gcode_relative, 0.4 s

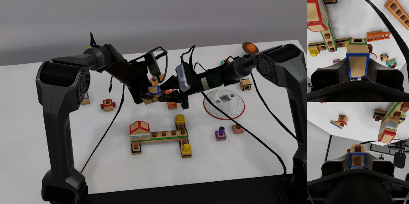R 363 32 158, 9 92 -37, -98 1 -21, 31. L 359 72 179, 18 -53 -83, 98 0 21, 31. Camera -489 151 1047, 68 -7 -73, -11 -99 0

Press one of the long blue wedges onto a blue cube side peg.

T1 G91 G1 X1.5 Y0.1 Z0.6 A-0.3 B0.2 C-0.4 S0.0
T2 G91 G1 X0.0 Y-0.1 Z-4.8 A-1.5 B0.7 C-2.4 S0.0
